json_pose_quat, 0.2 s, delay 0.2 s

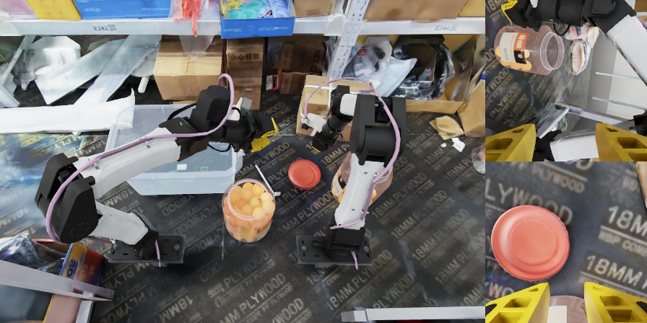R 380 -278 153, 10 17 -98, 84 -54 -1, 25. L 230 -74 411, 20 -89 -41, 9 -40 91, 43. Camera -197 -12 1011, 50 1 -86, 1 -100 0
{"right": {"position": [0.380, -0.278, 0.153], "rotation": [0.050, -0.872, -0.479, -0.085], "gripper": 0.025}, "left": {"position": [0.230, -0.074, 0.411], "rotation": [0.539, 0.835, 0.090, 0.060], "gripper": 0.043}}

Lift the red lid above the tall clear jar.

{"right": {"position": [0.383, -0.277, 0.129], "rotation": [0.042, -0.865, -0.493, -0.079], "gripper": 0.030}}
